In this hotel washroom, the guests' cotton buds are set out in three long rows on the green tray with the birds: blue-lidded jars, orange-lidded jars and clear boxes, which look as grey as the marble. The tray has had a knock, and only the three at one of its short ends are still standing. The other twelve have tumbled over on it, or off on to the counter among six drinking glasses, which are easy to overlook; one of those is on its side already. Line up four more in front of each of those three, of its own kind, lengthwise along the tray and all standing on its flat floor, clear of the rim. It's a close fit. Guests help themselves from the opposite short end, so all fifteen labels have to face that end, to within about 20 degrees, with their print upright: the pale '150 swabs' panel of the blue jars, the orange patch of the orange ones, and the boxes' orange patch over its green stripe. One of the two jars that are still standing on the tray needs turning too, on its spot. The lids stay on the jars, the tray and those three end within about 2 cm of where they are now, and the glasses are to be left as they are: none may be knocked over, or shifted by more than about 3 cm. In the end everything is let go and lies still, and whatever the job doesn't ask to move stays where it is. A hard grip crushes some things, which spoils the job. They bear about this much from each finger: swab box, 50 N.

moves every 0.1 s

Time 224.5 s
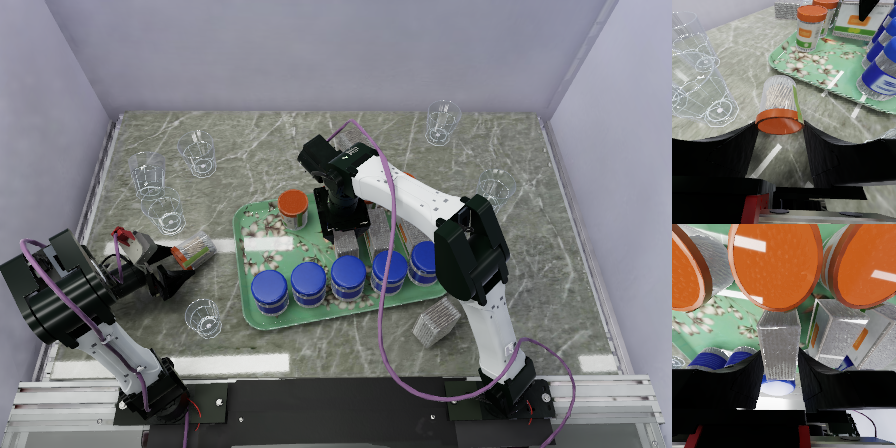C559 R504721379497598521597498522045 L421728370574519565566499425066

R504501502503501502490
R504498501503501501490
R504496502503501501490
R504496501
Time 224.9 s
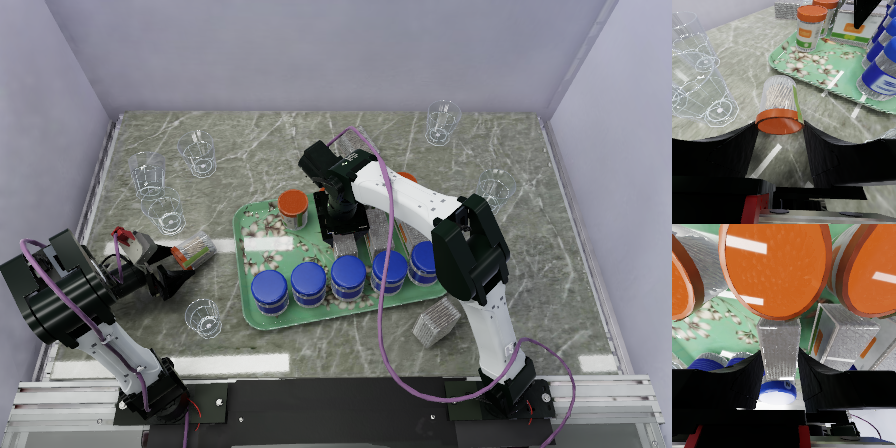C559 R503725380496597522597499522045 L421728370574519565566499425066

R504496502
R503497504502501501490
R502498504
R504498503
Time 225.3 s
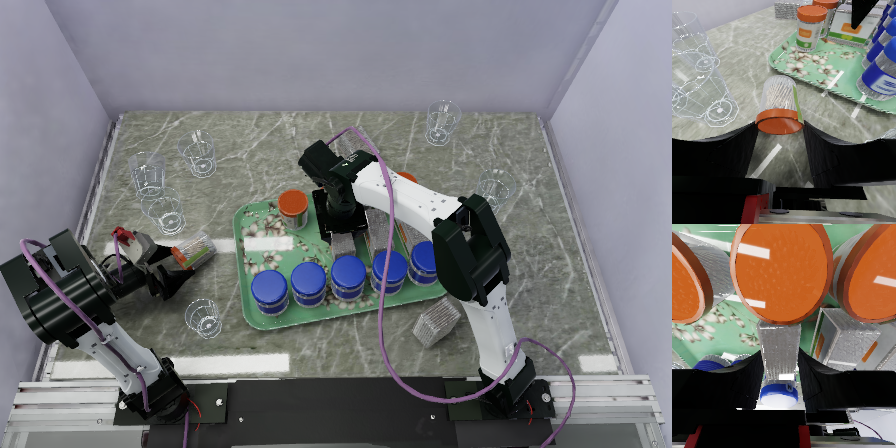C559 R502725381494597524597501522045 L421728370574519565566499425066

R506498500
R507498499
R507498498
R508498498
R507499498
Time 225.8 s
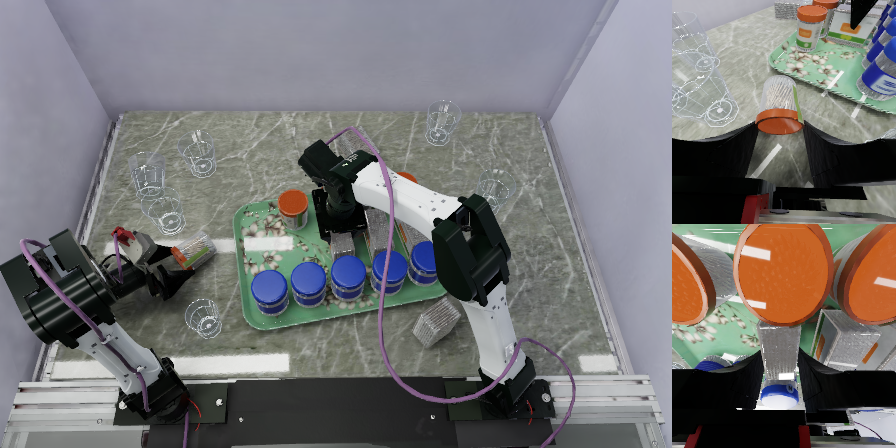C559 R502725381493597525597501522045 L421728370574519565566499425066

R506498497
R505497498
R504497498
R504497498
R504497498
R504497498
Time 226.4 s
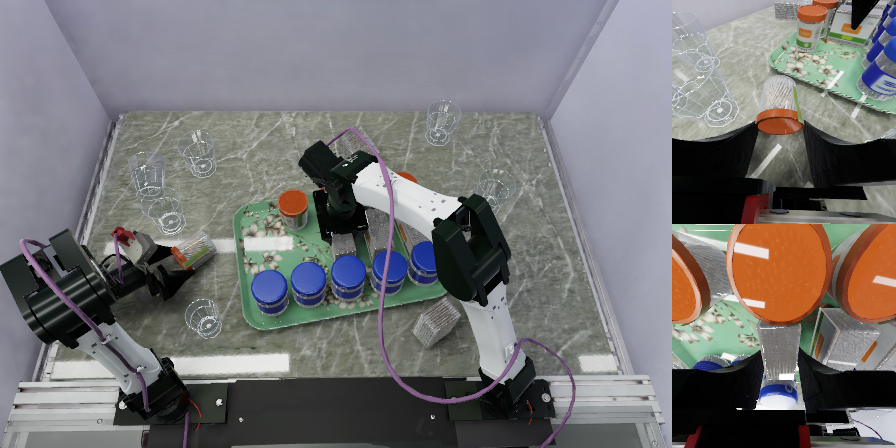C559 R503725381495597524598500522045 L421728369574519565566499425066

R502497499
R500498500
R499498502
R498498502
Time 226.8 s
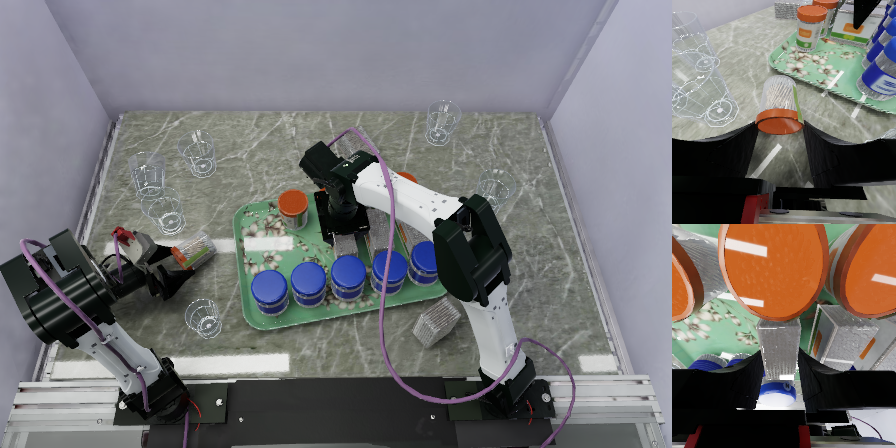C559 R504725380495597524598499522045 L421728369574519565566499425066

R498498502
R498498502
R498498502
R498499502
R498499502
R498499502
R498499502
R498499501
R498499501
R498499501501500501520 L498487503501500501490
R498499501501500501520 L495473506502500502490
R498499501501500501519 L500463507502503506490
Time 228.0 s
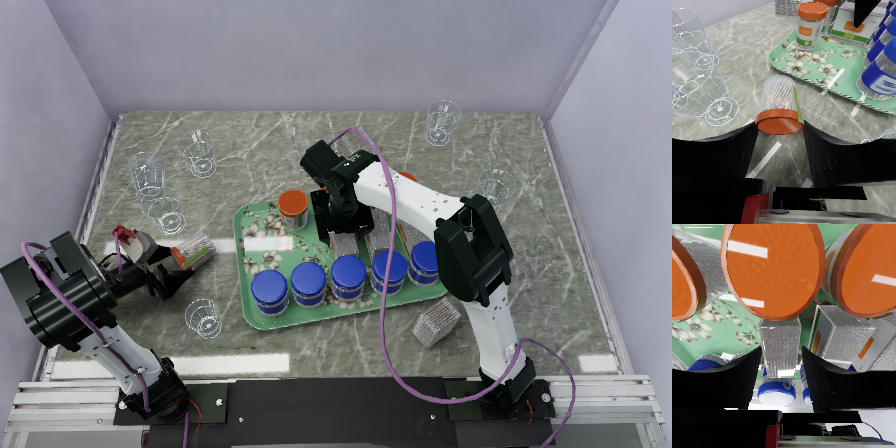C559 R504724381495597525598500522063 L420727369573522565567499426066

L505455510502506509490
R499503500 L512453511502509513490
R500504499 L519457510501511517490
R500504499 L521462508498511519490
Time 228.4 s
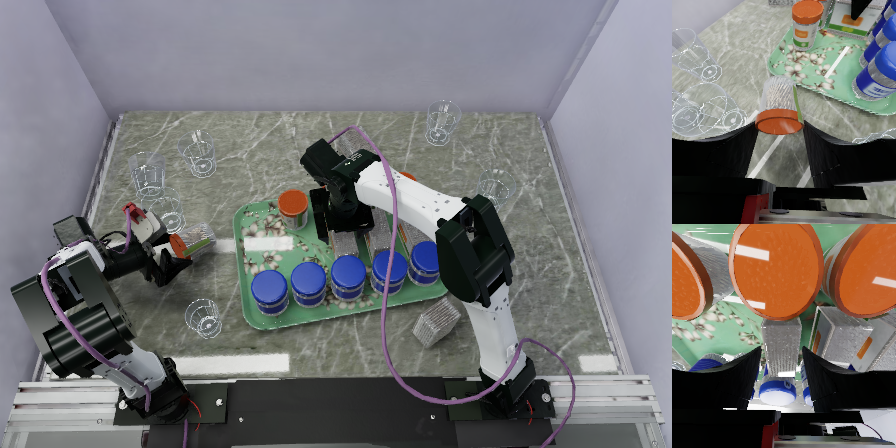C559 R503723381494596526598500522064 L422719371572535560562506422066

R500504499 L521465507497511519490
R501490499 L520467508495511519490
R501476499 L519469508495510519490
R501464499 L519473509493510520490
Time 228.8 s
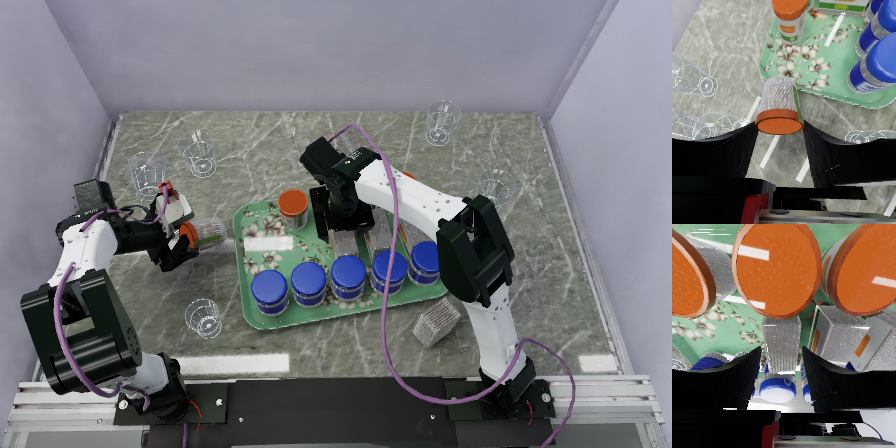C559 R503720382493596526598501522064 L429712373567558546548513413066

R501457498 L518476509493510520490
R508458504501499499500 L516478510494509519490
R515461508502498498500 L514481511495508517490
R518466512503497498500 L512486509495507513490
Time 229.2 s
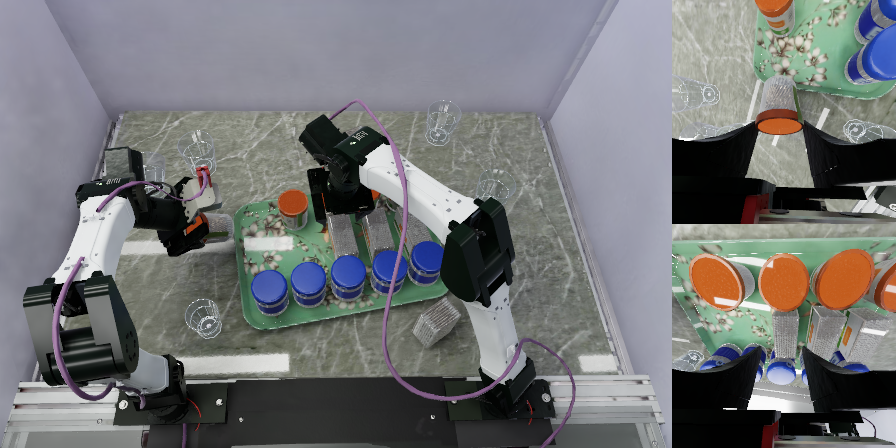C559 R502708385491595529598503522064 L433707375556576534535516408066

R518471522506496498522 L513486511495507514490
R514476530509495499522 L514484513495508515490
R513479536511494499516 L517482516496510517490
R512483542512493499500 L518482517495510519490
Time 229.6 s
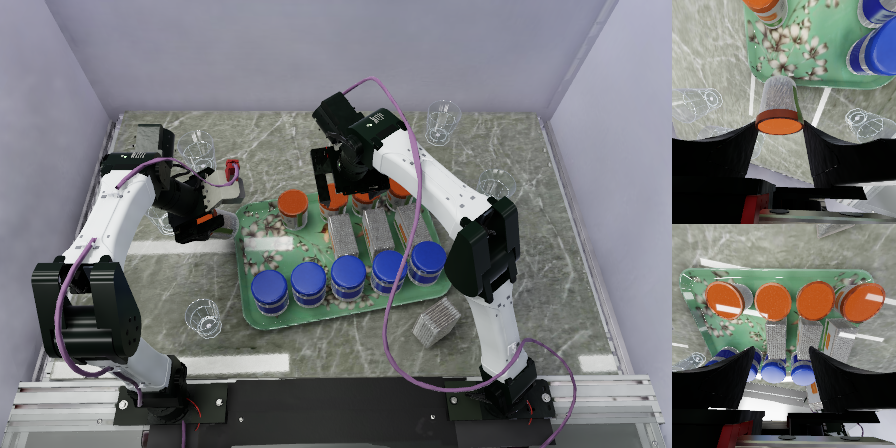C559 R506701393489592537597503524086 L436705378542588523523515404066

R511489545512492500500 L516485515494510520490
R509495547511492501500 L515486514494510521490
R506500547510492501500 L514490512494510520490
R503501548510492502500 L513492511494510519490
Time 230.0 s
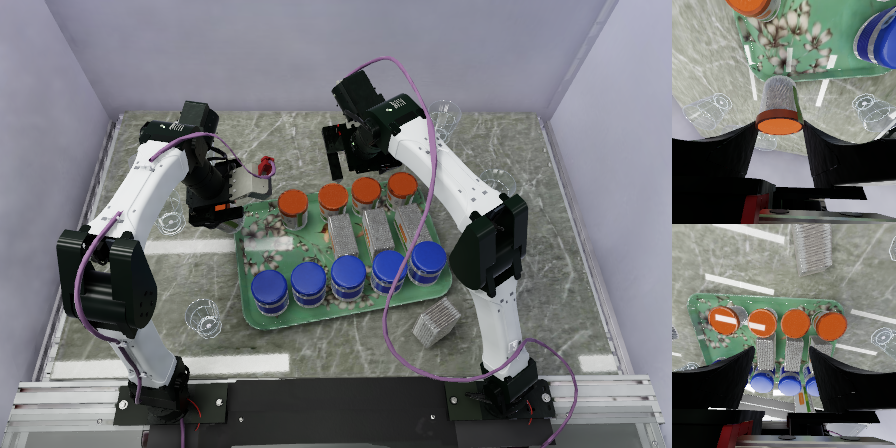C559 R511696403486588545596502527086 L440703383524596514510512401066

R501503550510491503500 L516496512494510520490
R501504551511491504500 L519499514494511520490
R502509552511491504500 L525505516494511520490
R503514553511490503500 L529509517495511520490
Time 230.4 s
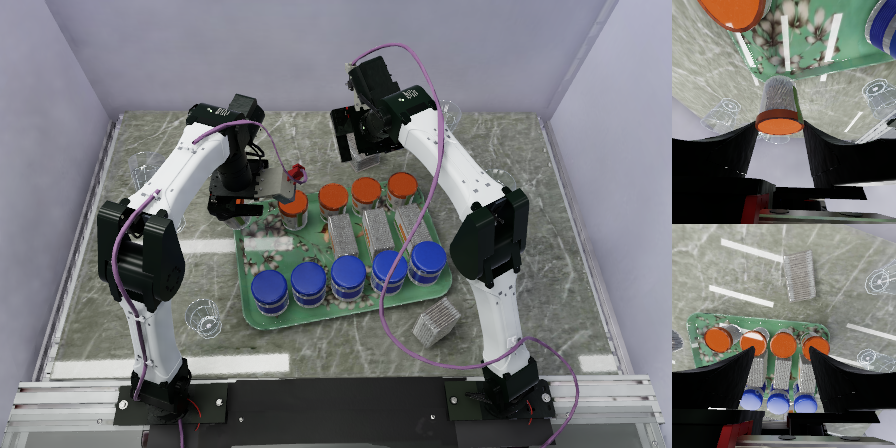C559 R515695418481582554595502531086 L446704388500600506494505400066

R502523550510490503500 L526514516495509517490
R501530548508490503500 L521517514496507515490
R499531541507490502500 L515515511497505511490
R498534535505491502500 L508507507498502506490
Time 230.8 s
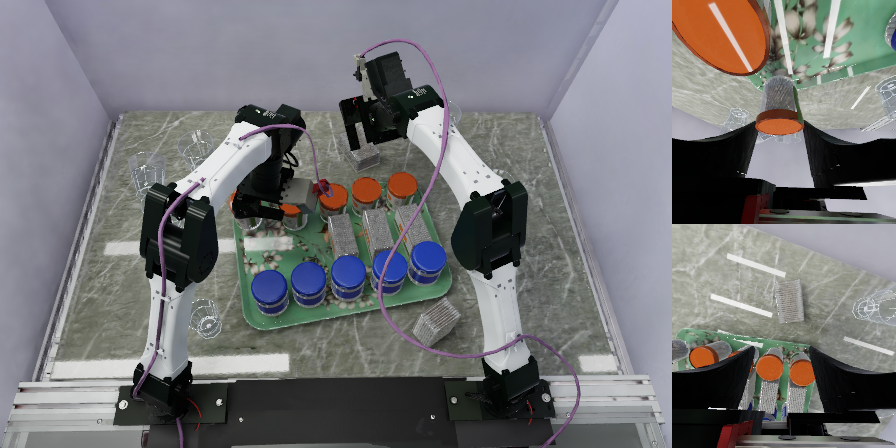C559 R518699430476577560593501535086 L452711392482598501485498401066

R498535530504491501500 L506499504
R498536528504491502500 L506494502
R499536528504492502500 L507493502501500497490
R498534524503493501500 L509501501500500496490
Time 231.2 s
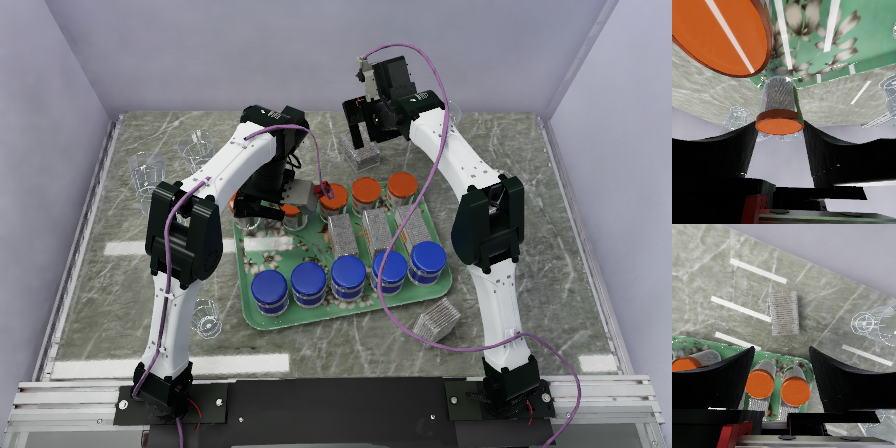C559 R519704436473574561592501539086 L452712393479598501485498401066

R497530520502494501500 L511509501500500496490
R495527514501494501500 L513514501500500496490
R494523512501494501500 L513518501499501496490
R495521510501495500500 L512517501499501496490
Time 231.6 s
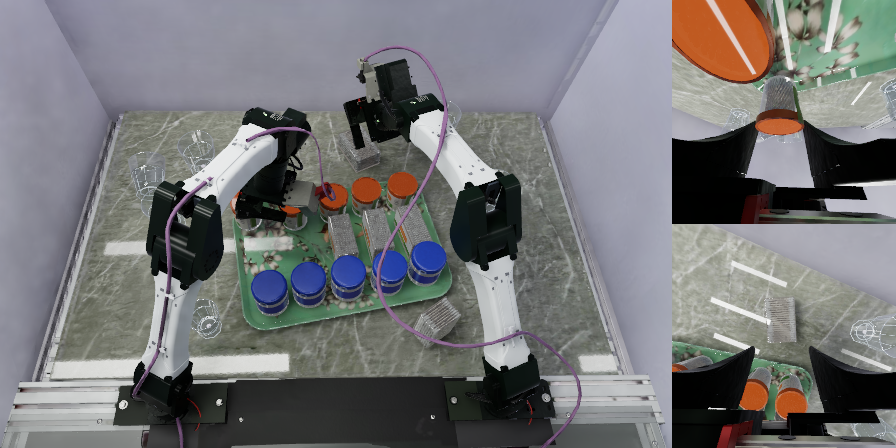C559 R519708441471572563591501541086 L452713393479598501485498401066

R496523509501496500500 L512516501499501496490
R496525508500496500500 L512515502499500496490
R496526508500496500500 L512514501499500496490
R495526508500497500500 L513515502500500496490
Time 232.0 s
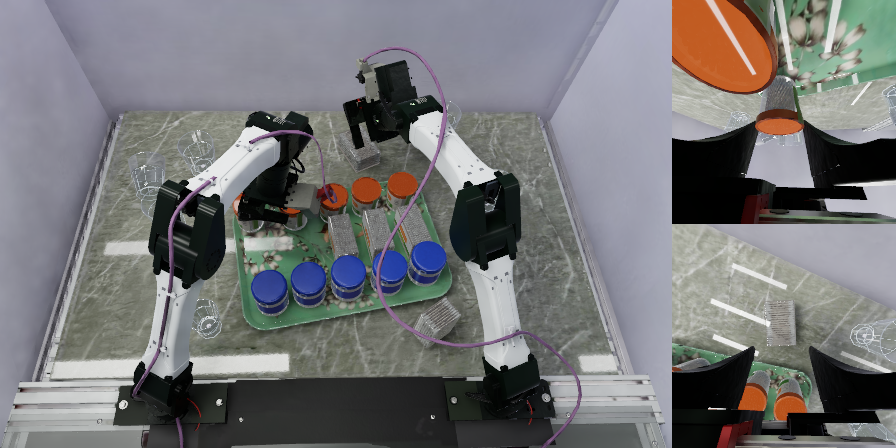C559 R519709442470571564591500542086 L453716394479598501485498401066

R495528508500497499500 L514514502500501496490
R495527506499497499500 L513512501500501496490
R496526505498497499500 L513510500499501496490
R496524503498497499500 L511509500499500497490
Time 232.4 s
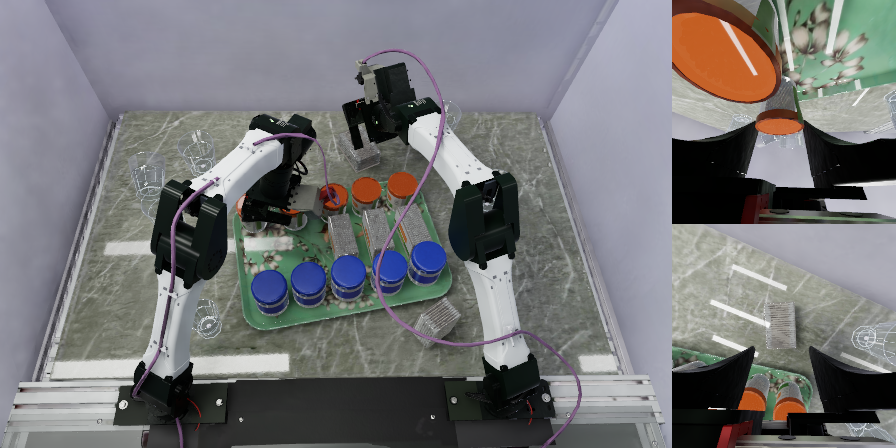C559 R518710443470570564591500542086 L455717394480598503485499401066

R496521503498497499500 L509508499498500497490
R496519503499497500500 L509507499498500497490
R496519503499497500500 L509506500499500496490
R496517503499497500500 L509504500499500496490
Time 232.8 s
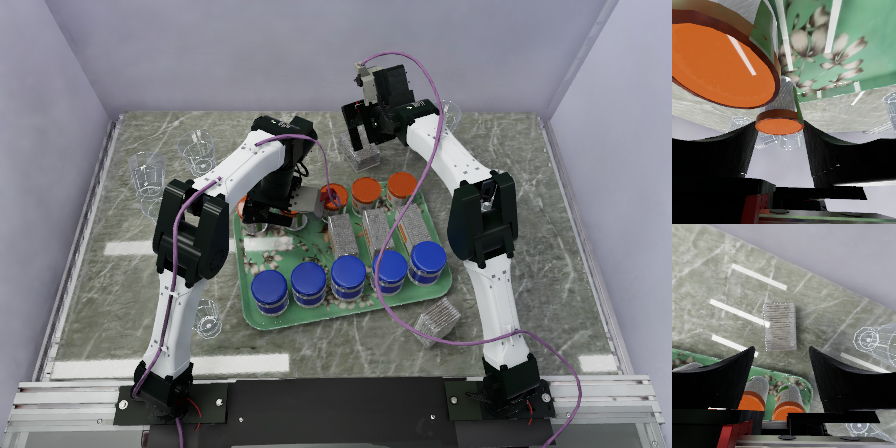C559 R518713444469571564590500543086 L455719394479598501485498401066

R498514501 L508503500500500496490
R499507500 L507503501500500497490
L505501501
R500496501 L503501501
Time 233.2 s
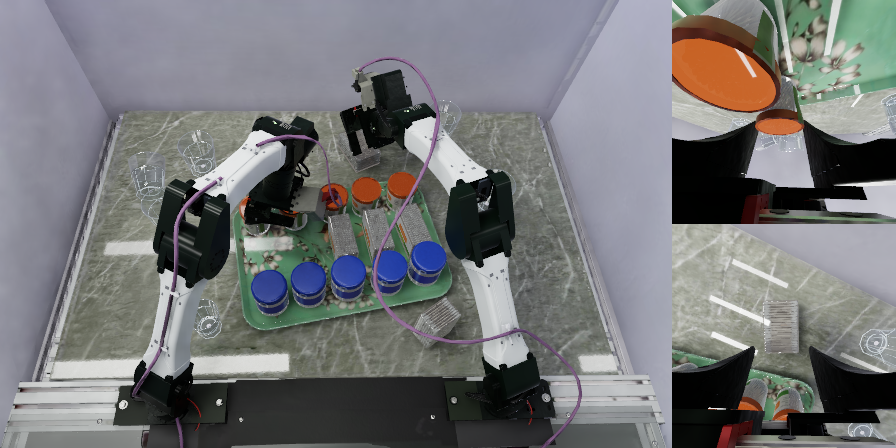C559 R517716444469572562589500545086 L456719394481598501485498401066

R500496501 L503501501
R501497500 L503501501
R501497500 L502501501
R501497500 L502501500
R501497500
R501497500
R500497500
R500497500
R500497500
R500497500
R500497500
R500498500
R500497500
R500498500
R500498500
R500498500
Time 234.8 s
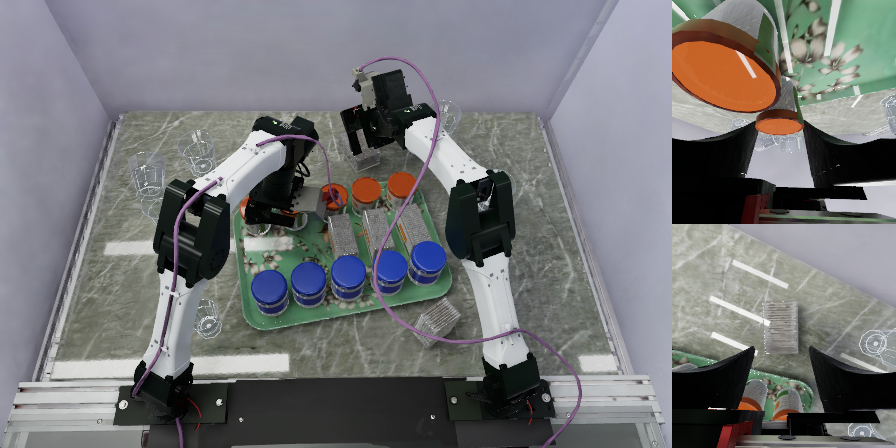C559 R518716444468571562589501545086 L456719394481598501485498401066

R500506499 L500500500500501500520
R500515499500499499500 L500500500499500500520
R500519498 L500500500500500500519
R499518499 L497499501
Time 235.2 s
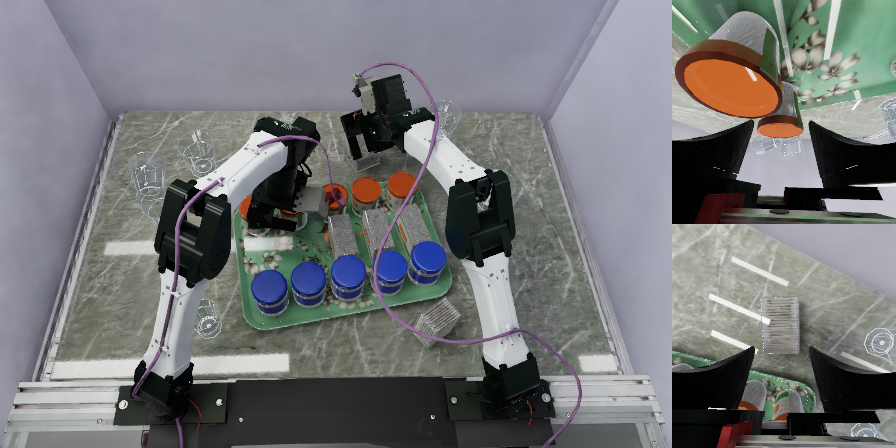C559 R518720443469573561589501545086 L458720394484599501485498401085

R498513502 L494497501
R498510503 L494497501
R498510503 L494497501
R498513501 L494497501
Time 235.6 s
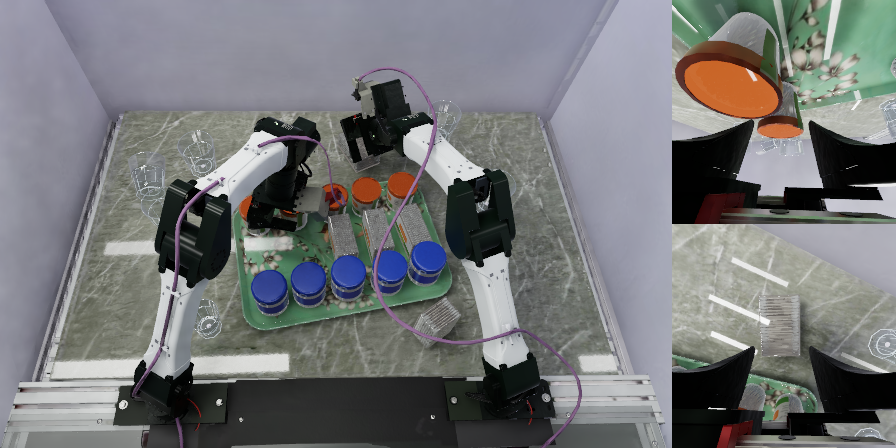C559 R518723443469572562589501545086 L458720394484599501485498401085

R499513501 L495491501
R499513501 L496485501
R498513501 L498481500
R499514500 L498481499
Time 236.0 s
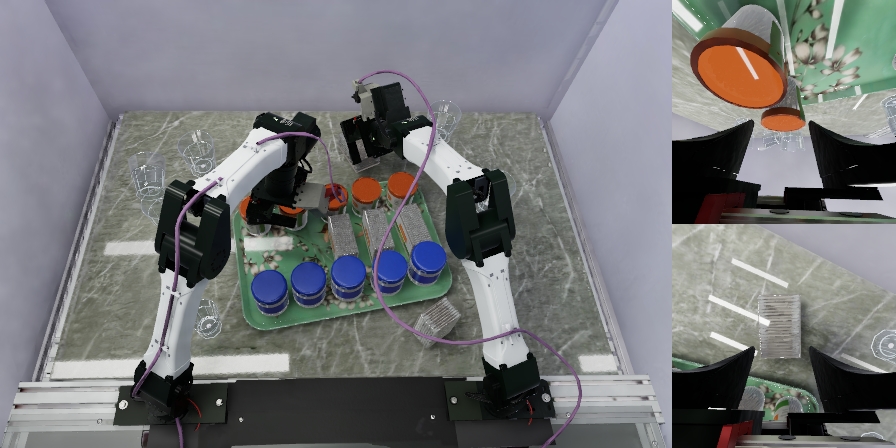C559 R518724443468572562589501545086 L458717395483599502485500401085

R499515500 L498474495499500500500
R499517499 L498466493499499499500
R499515500 L508464485502497493486
R499514500 L516468476504495487486
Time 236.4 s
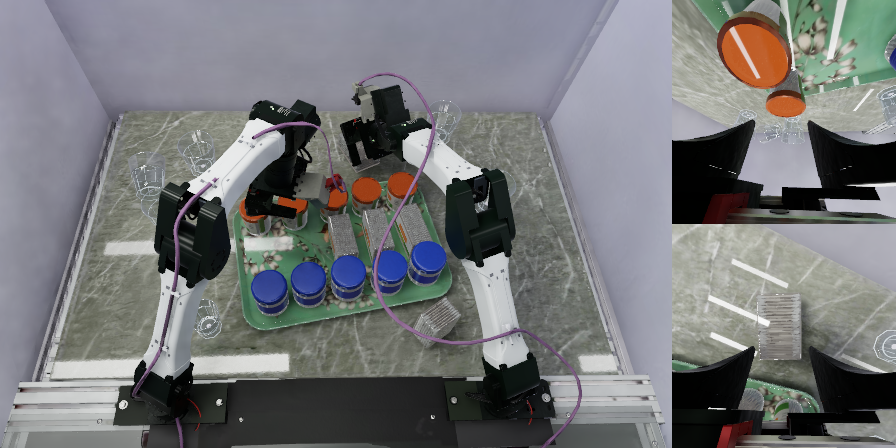C559 R518725443468571563589500545086 L459710395484599504486502401082

R499515500 L523474465505493483490
R499517499 L531471462507493479500
R499516499 L539471465509493477500
R499516499 L543476468509493476500
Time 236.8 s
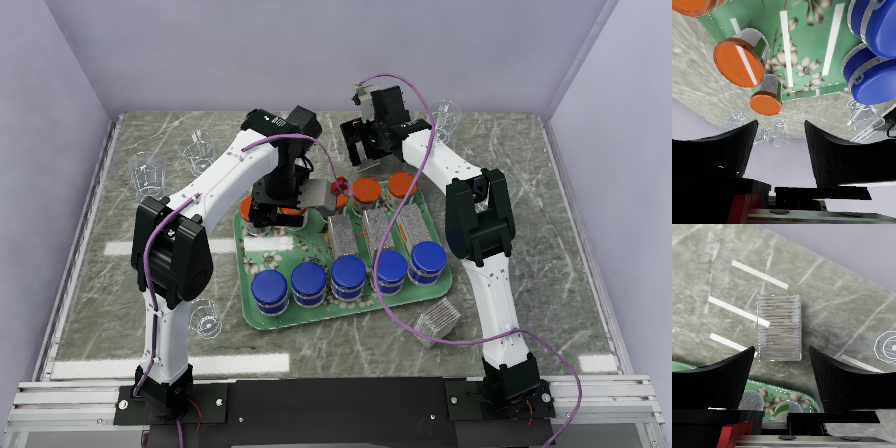C559 R518726444468571563589500545086 L465703383498600507493507401072

R499515498 L541482469507492477500
R499515498 L541486469506492478500
R499516498 L541485469507492477500
R499516498 L541484470507493477500
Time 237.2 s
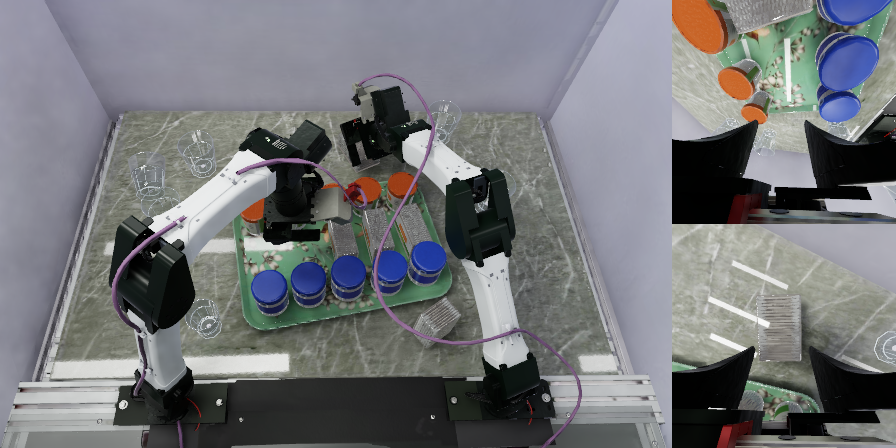C559 R518726444468570563589500545086 L474701372512598512500512401072

R499515498 L542483469507493476500
R500513498 L543482470507493476500
R500510498 L542484471507493477500
R500504499 L543485471508492476500
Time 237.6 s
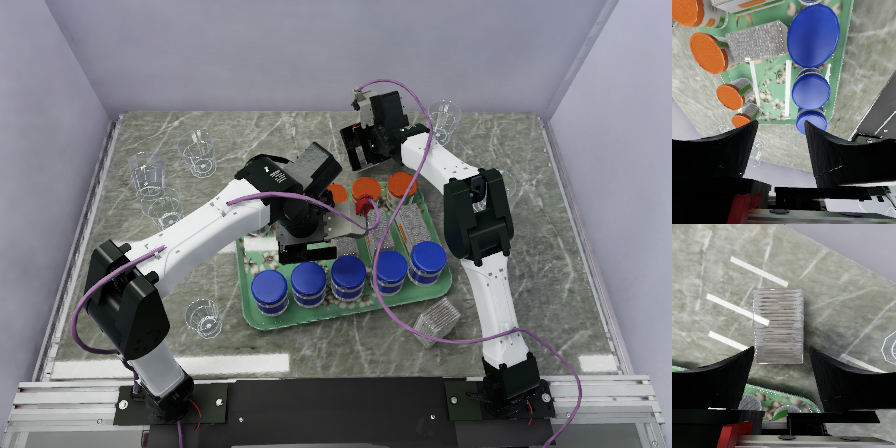C559 R518730443469572562589500545086 L484699362527595519508517402072

L543485471509491475500
R500497501 L539485476508491477500
R500497501 L539484479509491476500
R500497501 L540485481509491475500
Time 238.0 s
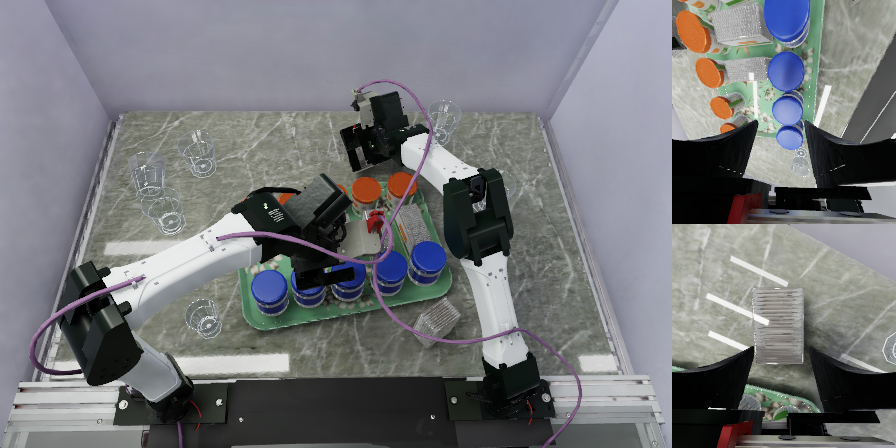C559 R518730443469572562589500545086 L494698351540588525516520403072

R499497501500500501460 L540488477508491474500
R499497501500500501460 L542487475508491472500
R499497501500500500460 L544485477509491470500
R499497501500500500460 L545485478509490468500
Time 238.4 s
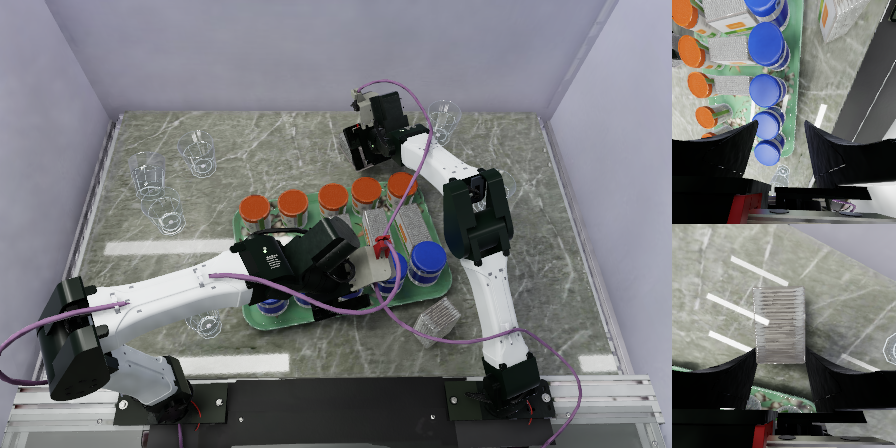C559 R518730443468572562589500546068 L503700340553579531524521405072

R500497501500500500460 L547486480509490467500
R500497501500500500460 L548486482508490465500
R500497501 L549490487508490465500
R499498501 L548492491508489464500
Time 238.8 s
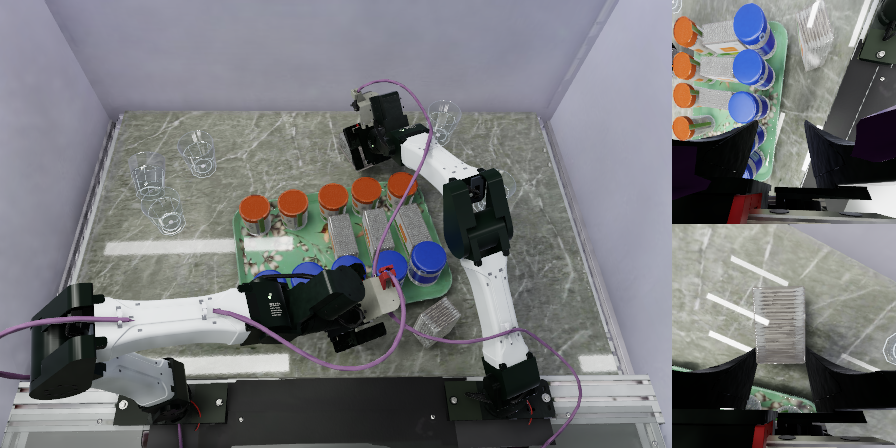C559 R518730443468572562589500546068 L513705331566565538533521408072

R500498501 L549491494508489462500
R500498501 L550492494508489461500
R500498500 L548492496507490462500
R500498500 L545489496507490461500
